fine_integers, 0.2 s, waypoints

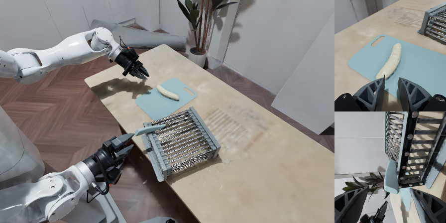R 302 -114 130, 96 20 -20, -20 0 -98, 61. L 557 179 95, 45 -65 -61, -82 -57 0, 18. Camera 216 -444 679, 38 50 -78, 79 -61 0
30151,-11357,13045,-14252,12149,-9403,6061,55699,17895,9456,22123,-11576,10948,1788

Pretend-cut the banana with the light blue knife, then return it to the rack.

29960,-10998,12851,-13885,12383,-9198,5948,56130,17877,9567,22038,-11753,10828,1624
